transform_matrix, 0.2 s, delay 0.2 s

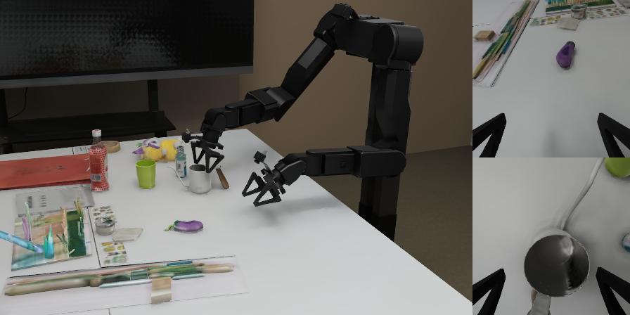R 687 -49 95, 31 5 -95, 17 -99 0, 99. L 617 259 93, 86 7 -51, 1 -99 -11, 99. Base. Camera 1133 1698 779, -29 -89 -34, -95 31 0
right matrix: 0.936 0.167 0.309 0.687 0.159 -0.986 0.054 -0.049 0.314 -0.001 -0.949 0.095; gripper: 0.099
left matrix: 0.512 0.013 0.859 0.617 -0.090 -0.994 0.068 0.259 0.854 -0.112 -0.507 0.093; gripper: 0.099
base: 0.000 0.000 0.000

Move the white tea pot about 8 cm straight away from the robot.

right matrix: 0.866 0.179 0.467 0.677 0.152 -0.984 0.095 -0.049 0.476 -0.011 -0.879 0.153; gripper: 0.100
